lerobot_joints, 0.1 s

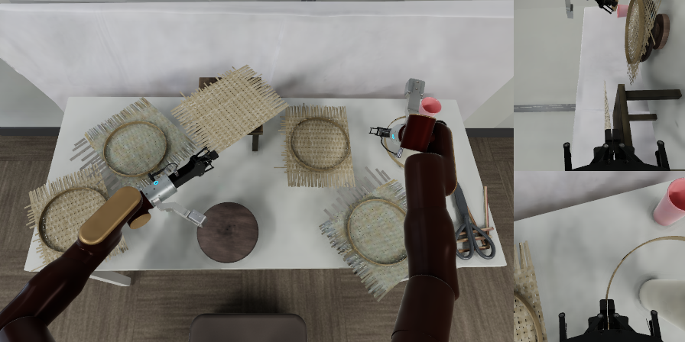R joints 65 31 -34 -43 66 64 -25, 664 -422 126, 50 -13 -85, -24 -97 1, 2. L joints -42 46 61 -79 37 -22 17, 559 88 171, 63 -78 1, 1 0 -100, 2. Camera 150 -7 994, 40 -2 -91, 1 -100 3
{"right_j1.pos": 65.1, "right_j2.pos": 31.1, "right_j3.pos": -33.5, "right_j4.pos": -42.9, "right_j5.pos": 66.1, "right_j6.pos": 63.8, "right_j7.pos": -25.1, "right_grip.pos": 3, "left_j1.pos": -42.2, "left_j2.pos": 46.2, "left_j3.pos": 61.2, "left_j4.pos": -79.1, "left_j5.pos": 36.8, "left_j6.pos": -21.9, "left_j7.pos": 17.0, "left_grip.pos": 3}

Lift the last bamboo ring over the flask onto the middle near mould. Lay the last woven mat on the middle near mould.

{"right_j1.pos": 64.7, "right_j2.pos": 34.8, "right_j3.pos": -34.3, "right_j4.pos": -50.6, "right_j5.pos": 75.3, "right_j6.pos": 63.7, "right_j7.pos": -32.7, "right_grip.pos": 0, "left_j1.pos": -41.2, "left_j2.pos": 48.1, "left_j3.pos": 61.3, "left_j4.pos": -81.3, "left_j5.pos": 36.9, "left_j6.pos": -22.1, "left_j7.pos": 17.6, "left_grip.pos": 0}
